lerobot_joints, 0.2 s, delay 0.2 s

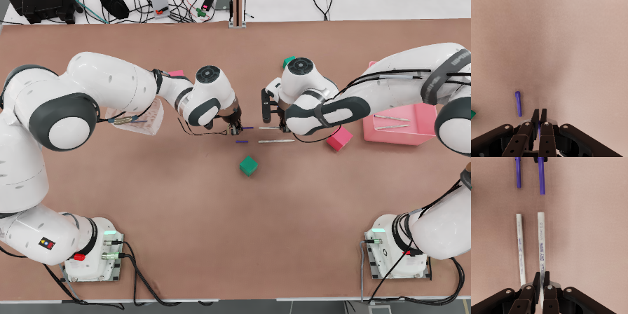R joints 24 22 17 -126 -10 146 -42, 412 -159 56, -1 0 -100, 100 1 -1, 9. L joints -28 35 -23 -114 5 157 -141, 411 8 46, 0 -25 -97, 100 2 0, 7. Camera -93 21 1040, 36 0 -93, -1 -100 -1
{"right_j1.pos": 23.6, "right_j2.pos": 22.4, "right_j3.pos": 17.2, "right_j4.pos": -125.8, "right_j5.pos": -10.2, "right_j6.pos": 145.8, "right_j7.pos": -41.8, "right_grip.pos": 10, "left_j1.pos": -28.2, "left_j2.pos": 35.0, "left_j3.pos": -22.5, "left_j4.pos": -114.0, "left_j5.pos": 5.3, "left_j6.pos": 157.4, "left_j7.pos": -141.0, "left_grip.pos": 8}

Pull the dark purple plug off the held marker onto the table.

{"right_j1.pos": 21.0, "right_j2.pos": 22.2, "right_j3.pos": 15.3, "right_j4.pos": -131.4, "right_j5.pos": -12.9, "right_j6.pos": 150.9, "right_j7.pos": -43.6, "right_grip.pos": 0, "left_j1.pos": -27.0, "left_j2.pos": 36.5, "left_j3.pos": -22.3, "left_j4.pos": -116.3, "left_j5.pos": 5.6, "left_j6.pos": 161.0, "left_j7.pos": -139.5, "left_grip.pos": 0}
